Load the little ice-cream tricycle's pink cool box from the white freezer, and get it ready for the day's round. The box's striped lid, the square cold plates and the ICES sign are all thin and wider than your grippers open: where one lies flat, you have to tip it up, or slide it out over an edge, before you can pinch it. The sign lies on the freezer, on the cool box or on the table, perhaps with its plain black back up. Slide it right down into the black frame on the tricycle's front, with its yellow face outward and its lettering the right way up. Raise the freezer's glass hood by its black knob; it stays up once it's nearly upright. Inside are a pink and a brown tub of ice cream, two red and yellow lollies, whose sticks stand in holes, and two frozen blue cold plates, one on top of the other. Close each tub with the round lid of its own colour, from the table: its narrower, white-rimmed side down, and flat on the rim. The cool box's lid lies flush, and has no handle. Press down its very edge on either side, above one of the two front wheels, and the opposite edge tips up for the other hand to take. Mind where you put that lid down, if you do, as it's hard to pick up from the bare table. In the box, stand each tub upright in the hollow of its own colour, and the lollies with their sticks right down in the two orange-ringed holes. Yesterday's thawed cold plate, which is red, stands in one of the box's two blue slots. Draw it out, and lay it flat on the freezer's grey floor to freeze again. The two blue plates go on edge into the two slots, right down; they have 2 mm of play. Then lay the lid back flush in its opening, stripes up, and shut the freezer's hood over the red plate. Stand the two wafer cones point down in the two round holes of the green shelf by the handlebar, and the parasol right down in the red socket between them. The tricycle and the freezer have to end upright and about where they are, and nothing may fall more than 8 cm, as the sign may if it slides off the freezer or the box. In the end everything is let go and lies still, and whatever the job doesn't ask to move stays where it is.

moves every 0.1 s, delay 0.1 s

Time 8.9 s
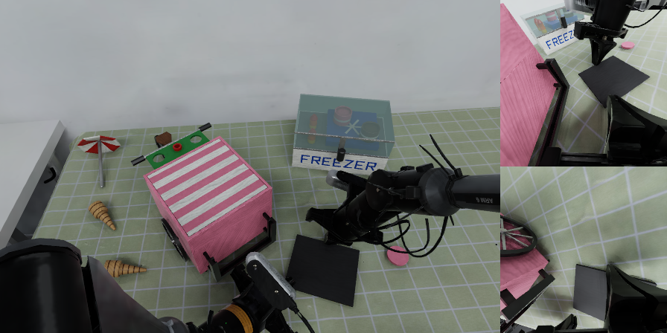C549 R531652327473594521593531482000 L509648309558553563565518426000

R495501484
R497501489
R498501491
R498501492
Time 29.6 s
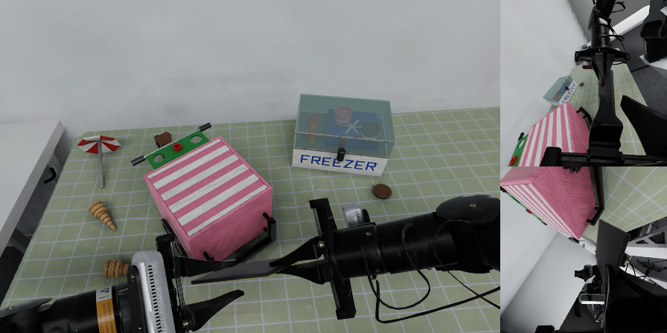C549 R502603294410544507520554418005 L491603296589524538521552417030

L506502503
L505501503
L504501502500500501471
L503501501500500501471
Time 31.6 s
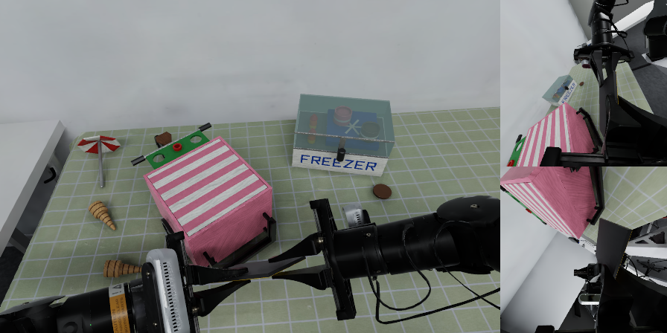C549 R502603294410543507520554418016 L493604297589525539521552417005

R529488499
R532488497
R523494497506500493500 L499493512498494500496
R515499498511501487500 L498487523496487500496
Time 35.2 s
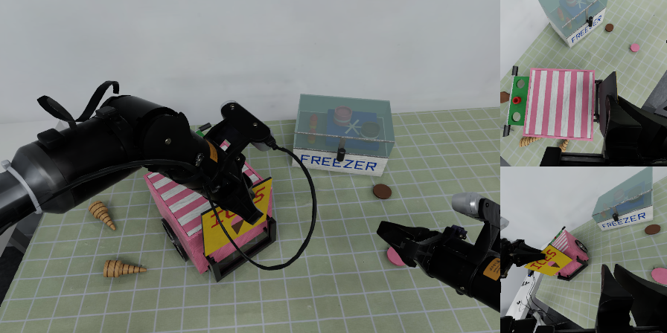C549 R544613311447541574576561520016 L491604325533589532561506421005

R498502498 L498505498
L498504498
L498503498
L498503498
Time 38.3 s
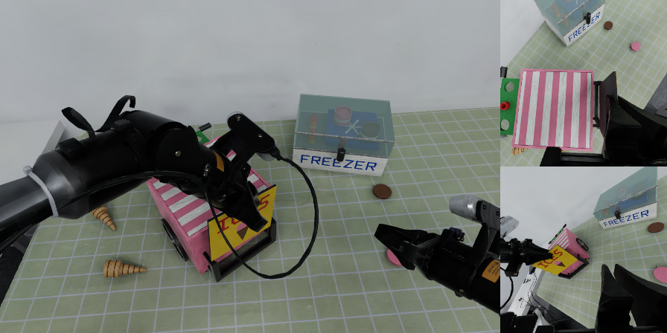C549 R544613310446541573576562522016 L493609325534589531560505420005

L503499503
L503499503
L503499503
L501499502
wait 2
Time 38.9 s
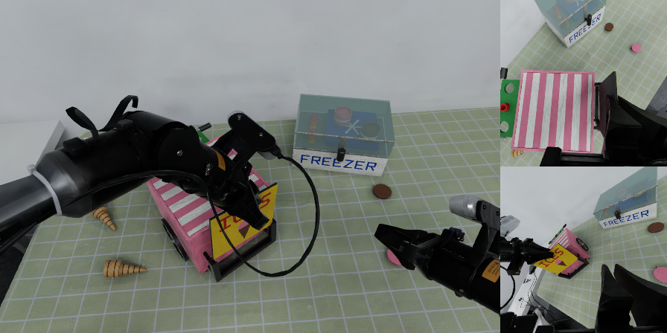C549 R544613310446541573576562522016 L493609326535588531560505420005

L500500499502500499496
L499502498503500498496
L499503498503500498496
L499504499503500498496
L498505499503500497496
L498506498503500496496
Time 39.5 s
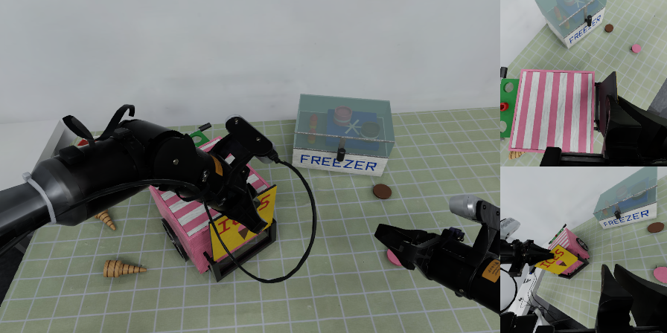C549 R544613310446541573576562522016 L493610325536587533561505421005

L497507498503500496496
L497507498503500496496
L497505498503500497496
L498505498
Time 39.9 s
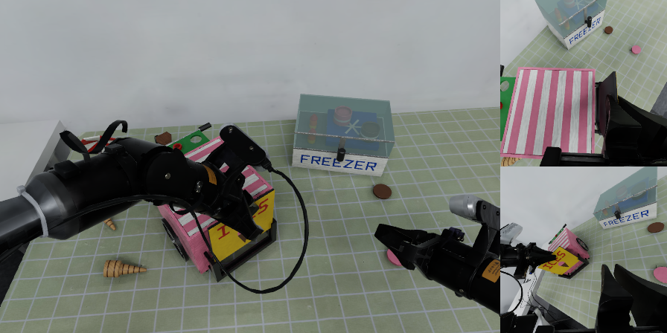C549 R544613310446541573576562522016 L492613325540584536561505421005

L498506499
L499506499
L499508499
L499509499
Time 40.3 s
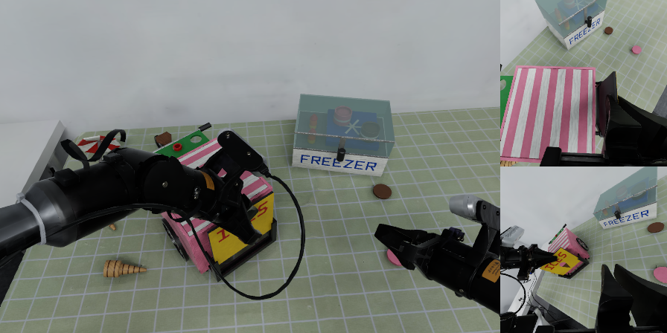C549 R544613310446541573576562522016 L492614325541583537561505421005

L499509499
L499510499
L499512499
L499511499
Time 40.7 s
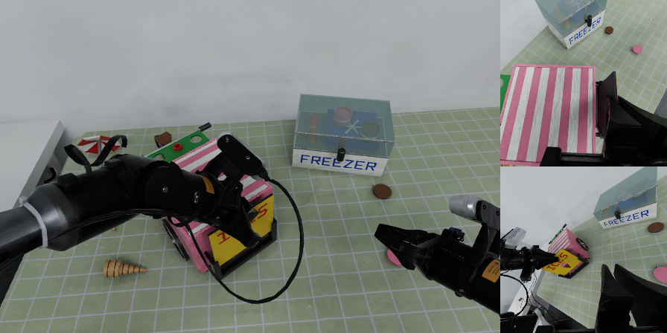C549 R544613310446541573576562522016 L492616325542583537561505421005

L498512499
L498512499
L498512499
L498512498
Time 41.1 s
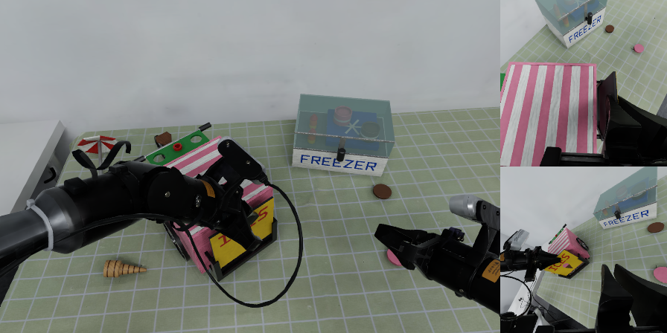C549 R544613310446541573576562522016 L492619325542583537561505421005

L498513498
L498512498
L498513498500501501496
L498513498
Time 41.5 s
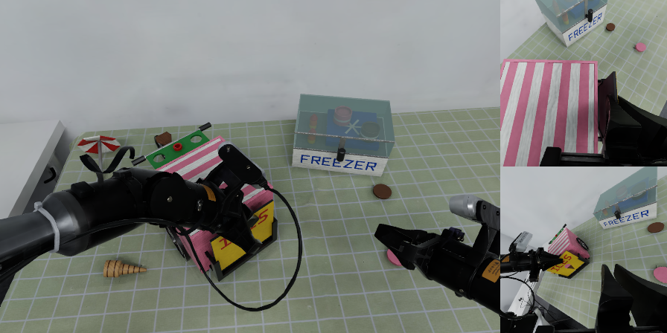C549 R544613310446541573576562522016 L492621325542582538561505421005

L498512498
L497509498
L497507498
L498506498
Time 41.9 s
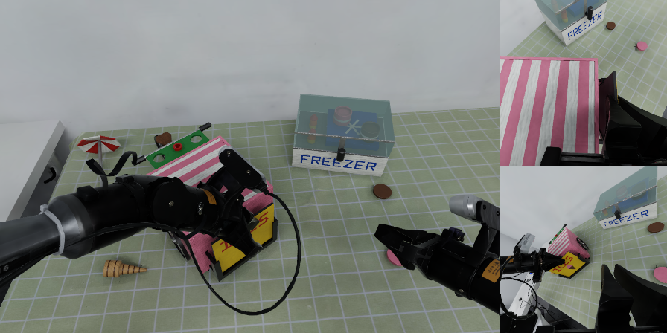C549 R544613310446541573576562522016 L492623325543582538561505421005

L498505497
L498505498
L497505498
L498504498
L498504498
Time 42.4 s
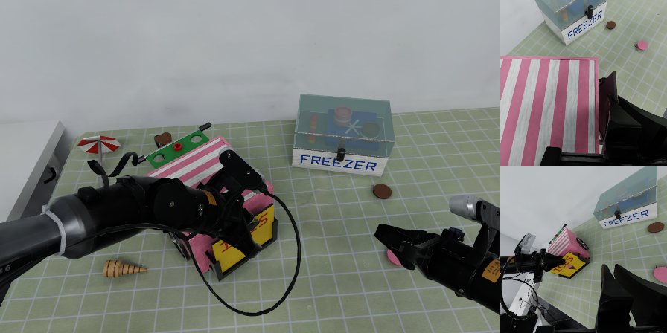C549 R544613310446541573576562522016 L492623325543582538561505421005

L498503497
L498502498
L499501498
L499501498
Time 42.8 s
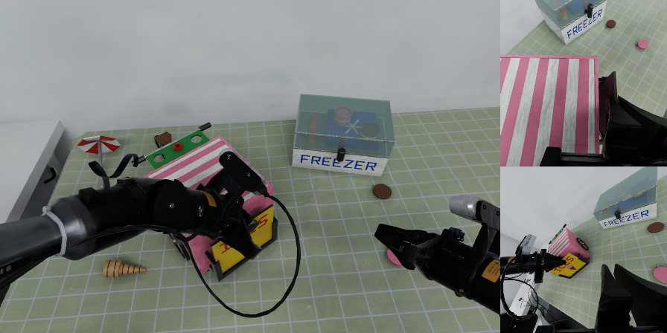C549 R544613310446541573576562522016 L492624325542582538561505421005

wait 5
L500501499500500500514
L500501499500500500508
hold
L501498501
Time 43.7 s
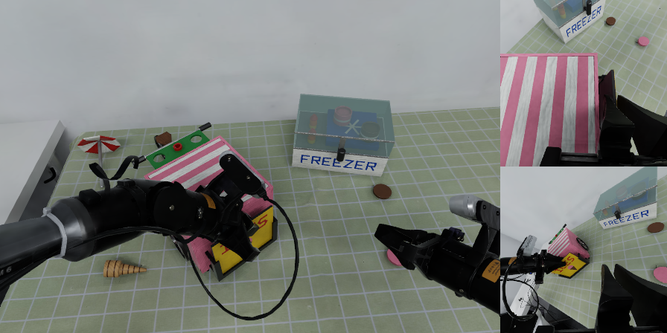C549 R544613310446541573576562522016 L492624324542583537560506420013

L501497501
L501497501
R501504513502502497517 L497491498
R503508526504504493517 L493484495
R504509536507506490509 L489479492
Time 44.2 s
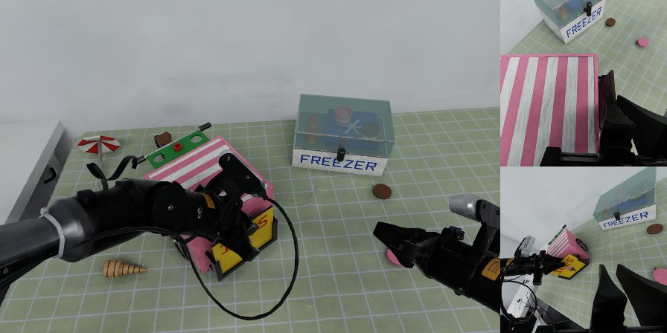C549 R544614312447541574577560522028 L491623324542582538560506420013

R505509541508508488500 L487479489
R504509542508509487500 L488480493499494495520
R503509542508509487500 L489481497499488490520
R502510541507510486500 L489482500499483486510
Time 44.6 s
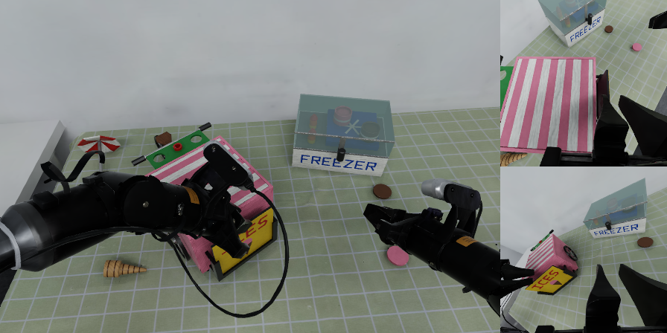C549 R546620325459543581586549517033 L488616322543581540563505422027

R500508541508510486500 L490482502499481484500
R497506542509511486500 L490482504500481483500
R496505542509512485500 L490483505500481482500
R494505541509513484500 L490486505501480482500
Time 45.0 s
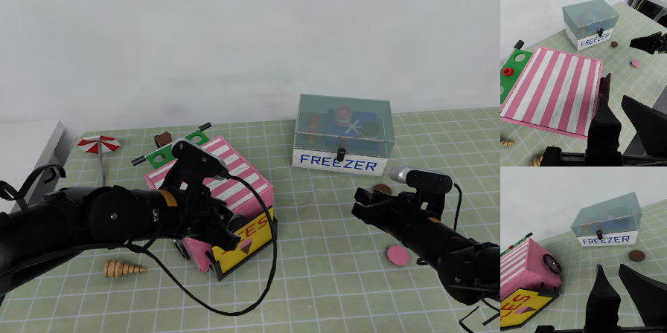C549 R546625338476544587594533509033 L484611321547574548576493436032

R493505540509514483500 L490487505501480483500
R491504539508515483500 L489489505500480483500
R491503537507516483500 L489490505500481483500
R489502534507516483500 L489492505500481482500
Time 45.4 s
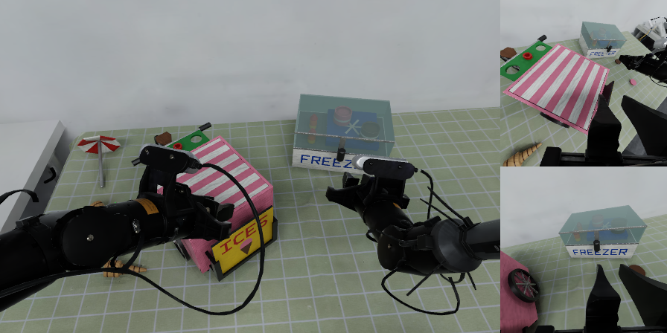C549 R544630351499540592599513496033 L480608322548565559586478454032

R488501532506517483500 L489493505500481483500
R491498520504512489500 L489493504500481483500
R495496509503506494500 L489494504500481483500
R497495502 L489494504500481482500
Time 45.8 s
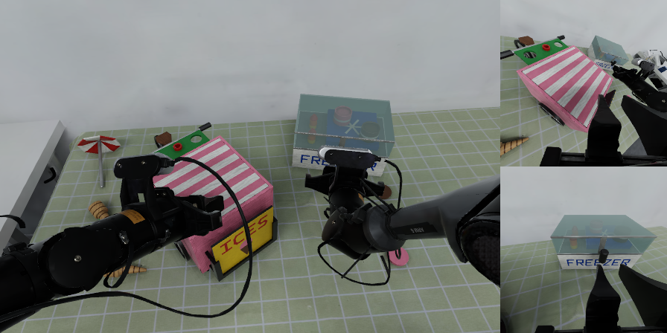C549 R542632361520535592598496480033 L477607322545557568589463472032

R497494501 L488495504500481482500
R495494501 L488495503500481483500
R495494501 L488495503501481483500
R496495501 L486496503501481483500
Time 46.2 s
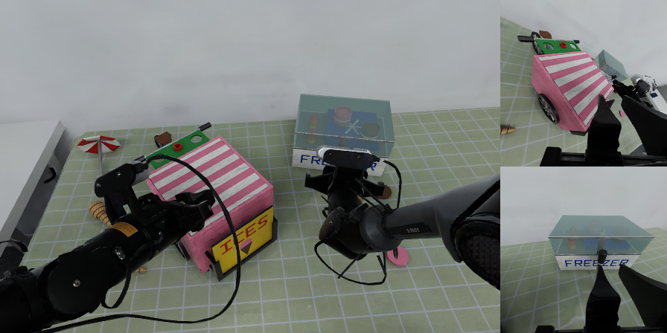C549 R542632361521534592598495479033 L474607322540550577584446491032

R497496501 L485497504500480483500
R498497501 L486496503500481483500
R499498501 L486497503500481483500
L485499502500481484500
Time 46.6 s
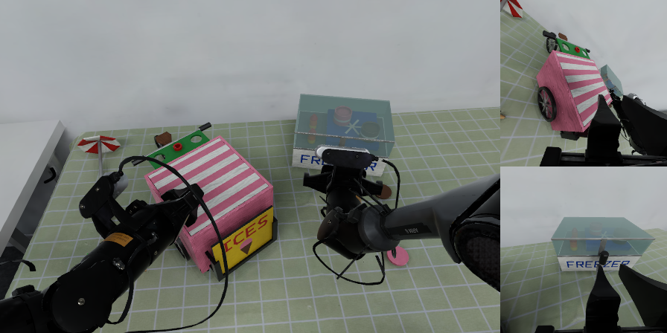C549 R542631361521533592598496479033 L470606323530542586571430510032

L485500502500481484500
L489502502499487490500
L490503502499488491500
L492503501499489491500
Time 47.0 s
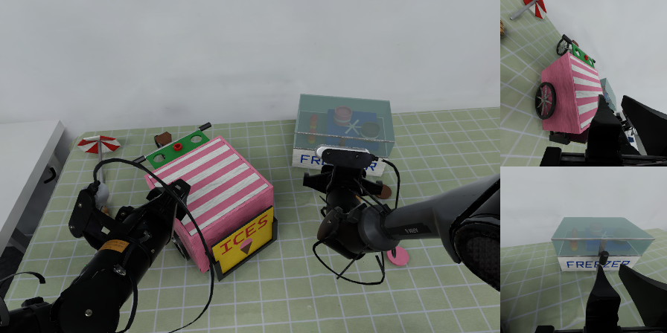C549 R542631361521533592598496479033 L467605323521539590557421521032

L492503501500489491500
L491503501500488491500
L490503500500488490500
L491503500500488490500
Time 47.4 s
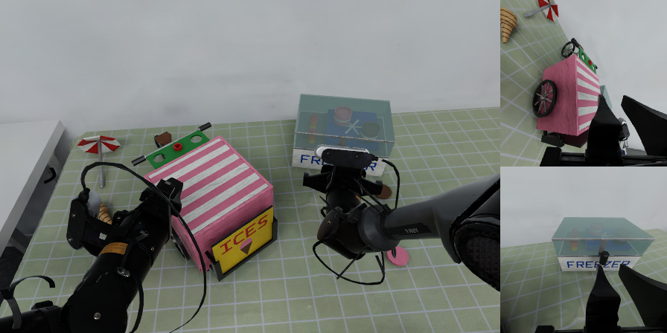C549 R541631361521533592598496480033 L464605324513537592543414528032

L494503500500492494500
L497503500499496498500
L499502500
hold
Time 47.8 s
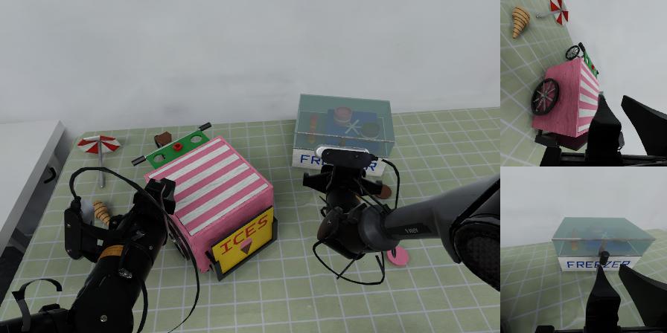C549 R541631361521533592598496480033 L463606324508536593536412531032

L502501500
L502501501
hold
hold
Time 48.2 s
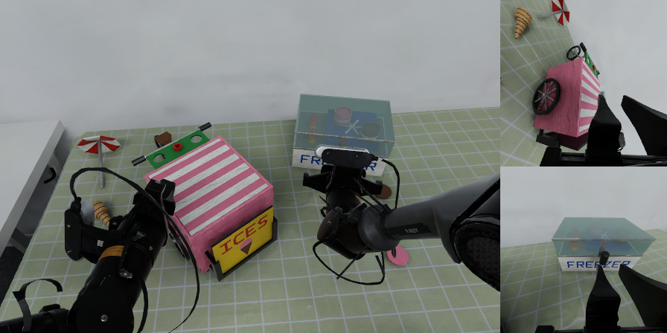C549 R541631361521533592598496480033 L463606324508537593537412532032

hold
hold
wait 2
R501501507
R503502513
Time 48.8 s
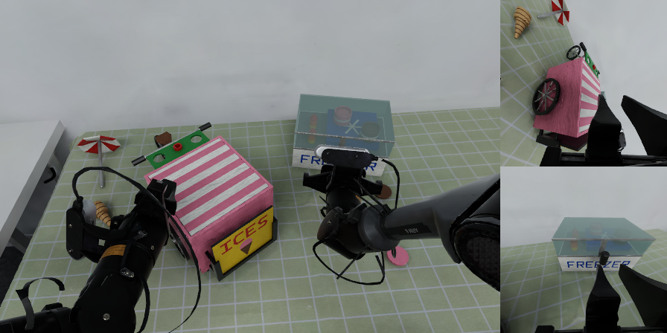C549 R541631362521533592598496480033 L463606324508537593537413532032

R503503512
R504509512
R503512511
R502512511
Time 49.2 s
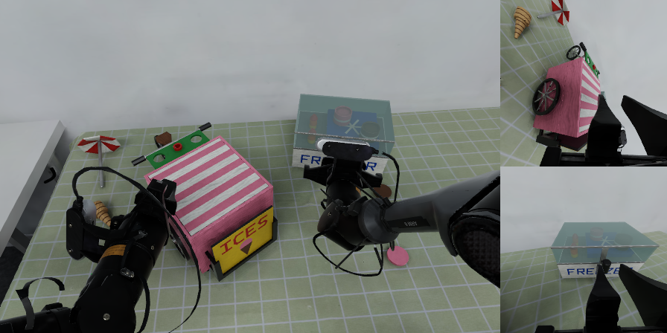C549 R542630366521531593598497479033 L463606324508537593537413532032

R502510507
R502510507
R502510507
R502510508
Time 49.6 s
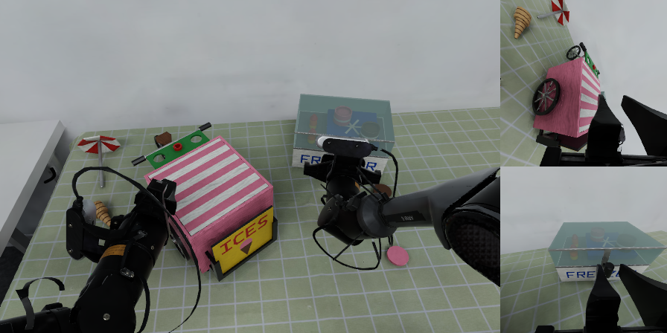C549 R543631368521531593598497479033 L463606324508537593537413532032

R502510509
R502510507
R501510504
R501509502
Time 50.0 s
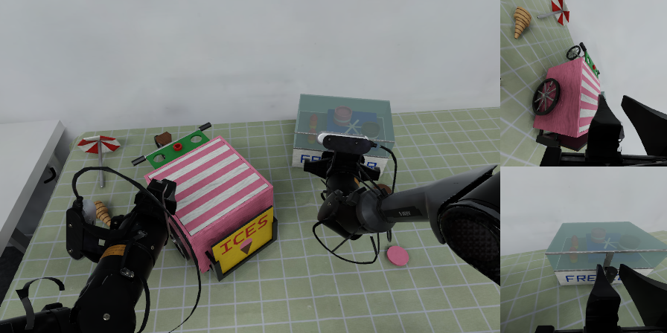C549 R543631371521531593598498479033 L463606324508537593537413532032

R501509501498499499495
R501508501498499499495
R501508501498499499492
R501507500498500499492
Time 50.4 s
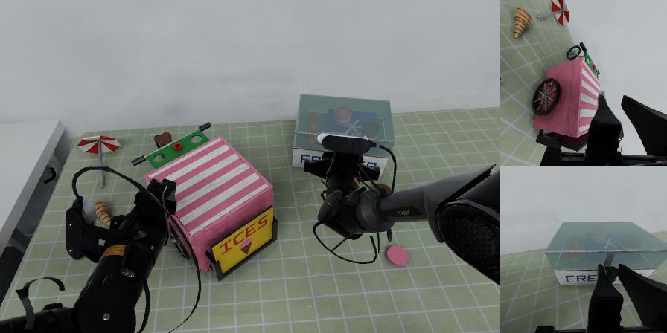C549 R543632371520531593598497480028 L463606324508537593537413532032

R500505500499500500492
R500502500499500500492
R500500500500500500492
R500500500500500500493
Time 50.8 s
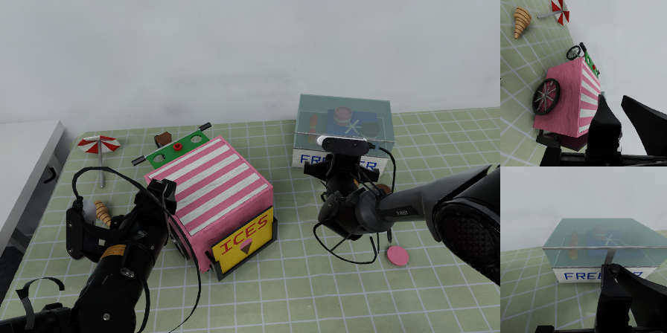C549 R543634371520533592598496480017 L463606324508537593537413532032

R500499500500500500493
R500499500500500500495
R500499500500500500495
R500500500500500500506
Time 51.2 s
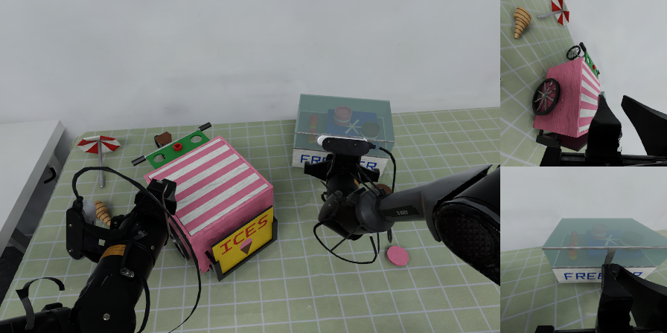C549 R543634371520533592598496480016 L463606324508537593537413531032

hold
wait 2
R500494500
R500489500
R500482501502500500500
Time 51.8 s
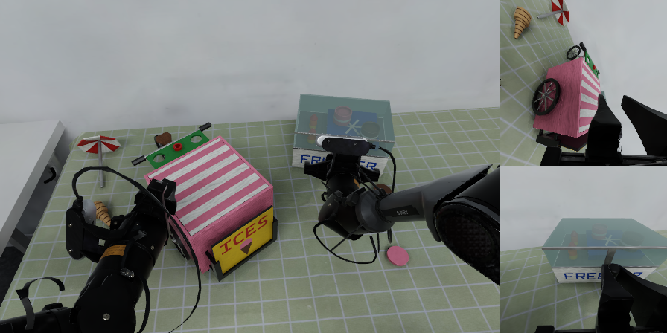C549 R543634371520533592598496480016 L463606324508537593537413531032

R501475502
R501466504504500500500
R502459505505501499500
R503453509506501499500
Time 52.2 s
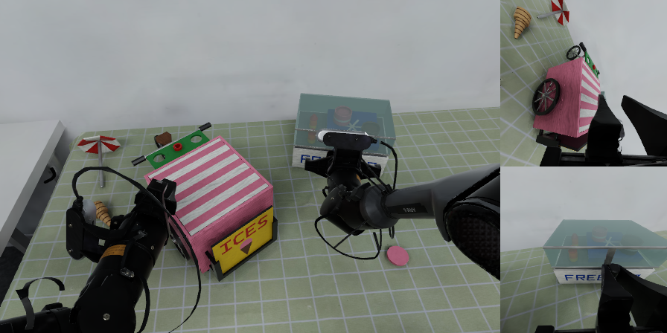C549 R543630371519534592598496481016 L463606324508537593537413531032

R503450512507501499500
R504447517508501499500
R505445522508501499500
R506446527508500499500
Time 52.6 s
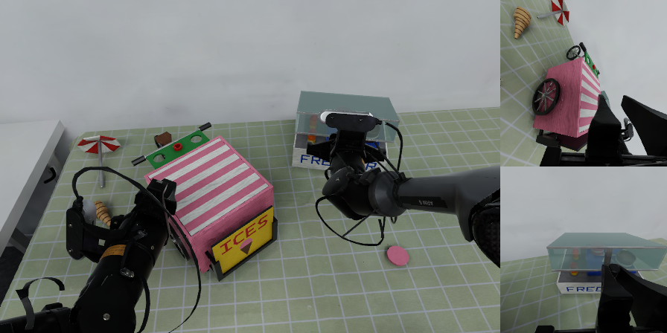C549 R544620374520531593598496480016 L463606324508537593537413531032

R507451530507500499500
R507460531505500499500
R507466531504500500500
R507471533504500500500
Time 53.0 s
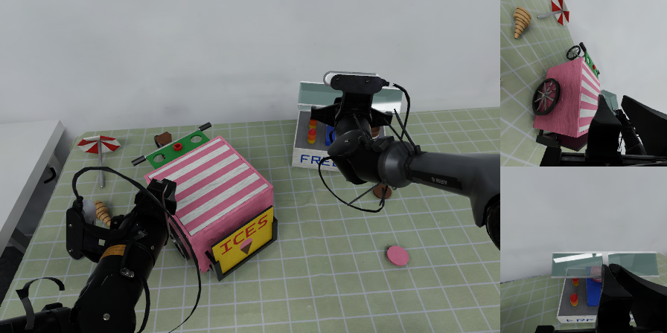C549 R546605385521524595598496480016 L463606324508537593537413531032

R507475534504500500500
R507480534504500500500
R506484533503500500500
R504490522
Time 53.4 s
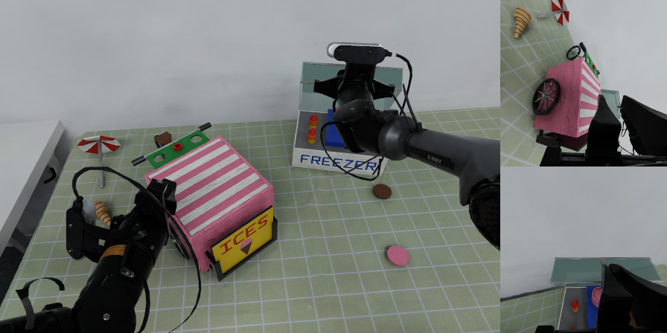C549 R548598396521520596598496480016 L463606324508537593537413531032

R503493519
R503495518501500500500
R503495517
R502497515502500500500
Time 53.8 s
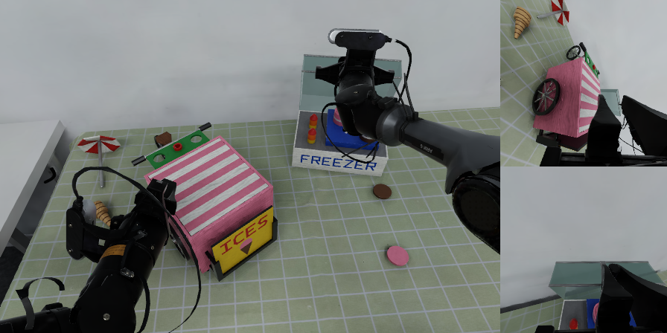C549 R550596404521518596598496480016 L463606324508537593537413531032

R502498513
R502499512
R501499510
R501500509
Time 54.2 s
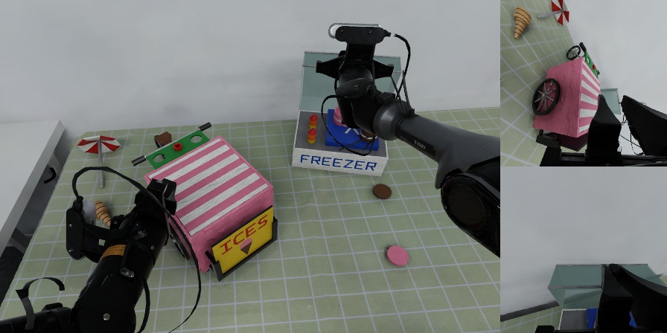C549 R551595408521517596598496479016 L463606324508537593537413531032

R501500509501499500500
R501500509
R500500507
R500501504
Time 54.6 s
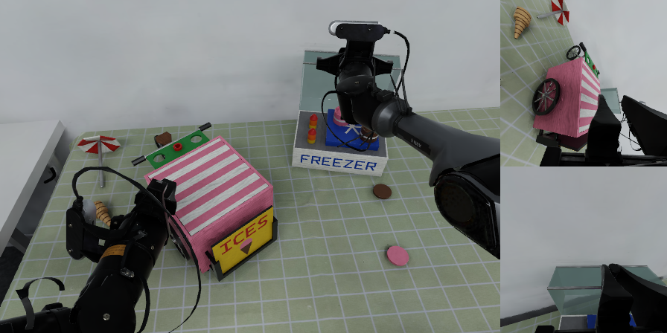C549 R551595411521516597598496479016 L463606324508537593537413531032

R500501502
hold
hold
R500500501500500501518
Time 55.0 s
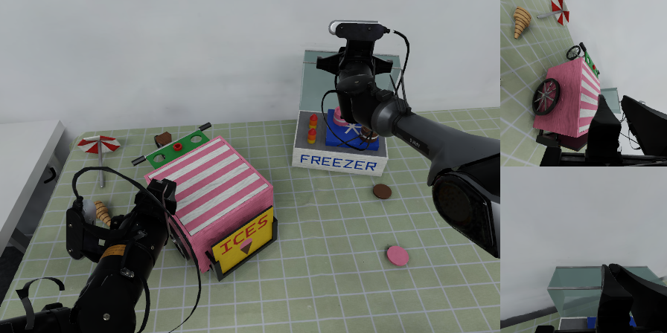C549 R551595412521515597598496479016 L463606324508537593537413531032

R500500501500500501518
R500501500500500501511
hold
hold
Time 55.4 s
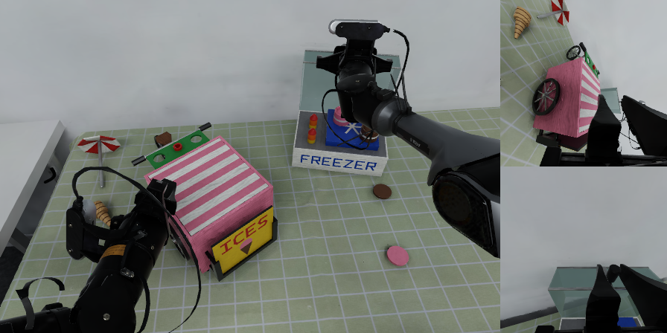C549 R551595412520515597598496480033 L463606324508537593537413531032

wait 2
R497500492
R495499485
R494496479
R493487477
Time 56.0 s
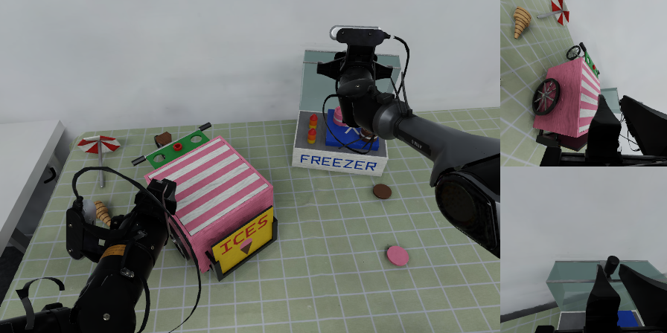C549 R552599409520519596598496480033 L463606324508537593537413531032

R496493471500499499522
R500502465496498499522
R503510462494498500511
R502505474496498500500
